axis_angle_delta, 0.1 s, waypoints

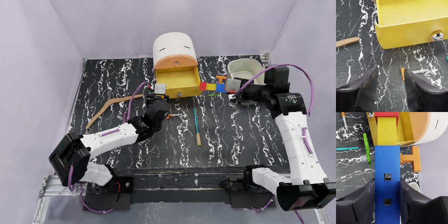R 293 -192 311, 52 72 -46, 76 -15 63, 32. L 324 84 174, 94 -7 -34, -8 -100 -3, 40. Camera -178 25 951, 50 2 -86, 0 -100 -3

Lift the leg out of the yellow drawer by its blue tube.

right position: -0.6 -0.4 0.9; rotation: -0.23 -0.97 -0.03 17.1; gripper: 0.0
left position: 0.1 -0.3 -0.1; rotation: 0.79 0.02 0.62 0.2; gripper: 4.0
